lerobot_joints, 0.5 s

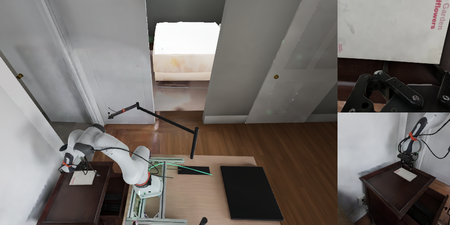R joints -14 47 -2 -106 2 152 67, 589 -166 243, -3 1 -100, 99 10 -3, 83. Camera -218 537 1647, 2 -72 -69, -100 -3 0
{"j1.pos": -13.7, "j2.pos": 47.0, "j3.pos": -2.0, "j4.pos": -106.3, "j5.pos": 2.1, "j6.pos": 152.2, "j7.pos": 67.0, "grip.pos": 95}

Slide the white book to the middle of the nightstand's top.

{"j1.pos": -10.0, "j2.pos": 45.2, "j3.pos": -2.3, "j4.pos": -111.1, "j5.pos": 2.3, "j6.pos": 156.9, "j7.pos": 70.8, "grip.pos": 94}
